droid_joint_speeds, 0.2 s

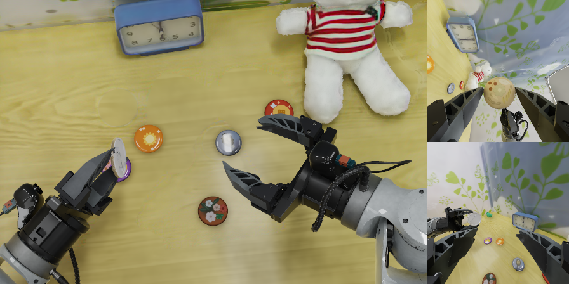R joints -116 -81 112 -138 11 40 62, 329 -106 226, 59 77 -24, 75 -64 -18, 79. L joints 122 -88 -101 -119 -96 55 -9, 341 80 185, 69 -72 12, -7 10 99, 58. Camera 97 -34 1047, 29 -3 -96, -11 -99 0

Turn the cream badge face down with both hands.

[0.29, -0.03, -0.52, 0.24, 0.12, -0.19, 0.16, 0.00, 0.22, 0.26, 0.38, 0.00, -1.16, -0.28, 0.24, 0.40]
